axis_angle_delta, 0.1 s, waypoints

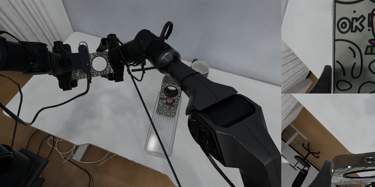R 367 218 261, 7 76 -65, -70 -43 -57, 80. L 317 310 252, 54 21 -81, -69 -43 -57, 80. Camera 19 -41 713, 51 19 -84, 34 -94 0

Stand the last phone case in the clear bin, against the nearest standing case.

right position: 0.1 0.1 0.3; rotation: 0.93 -0.14 -0.35 0.6; gripper: 7.0
left position: 0.0 0.0 0.0; rotation: 0.72 0.52 -0.47 0.5; gripper: 7.0
